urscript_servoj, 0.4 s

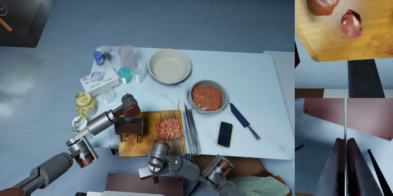R joints 135 -96 -147 -100 42 124 -122, 222 -56 45, 0 0 -100, -31 95 0, 2. L joints -128 -103 144 -75 -46 118 -67, 397 91 79, -39 0 -92, 0 -100 0, 84. Camera 42 -32 1258, 47 3 -88, 6 -100 0
servoj([2.3643, -1.6705, -2.5661, -1.7392, 0.7398, 2.1651, -2.1295]) # right
rq_move(250) # right
servoj([-2.2351, -1.8032, 2.5051, -1.3015, -0.8066, 2.0523, -1.1745]) # left
rq_move(0) # left

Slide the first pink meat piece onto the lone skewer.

rq_move(255) # right
servoj([-2.2334, -1.8049, 2.5098, -1.2934, -0.8014, 2.0440, -1.1598]) # left
rq_move(15) # left
